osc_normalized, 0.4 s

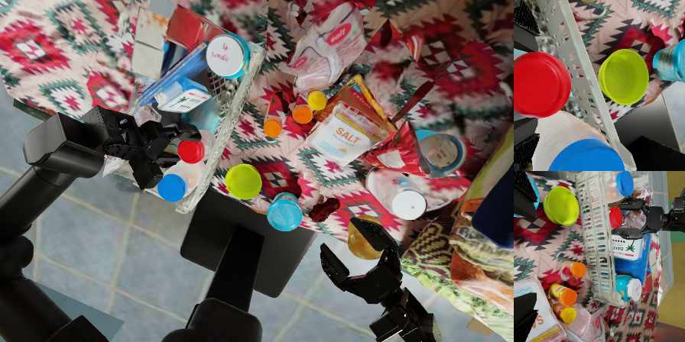R 331 -117 255, 22 81 -55, 97 -26 0, 82. L 300 285 110, -22 -48 -85, -91 42 0, 72. Camera 610 91 797, -39 0 -92, 37 -91 -16

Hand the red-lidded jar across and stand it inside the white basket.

[0.000, 0.000, 0.000, 0.000, 0.000, 0.000, -1.00, 0.000, 0.001, -0.051, 0.000, 0.000, 0.000, 0.24]
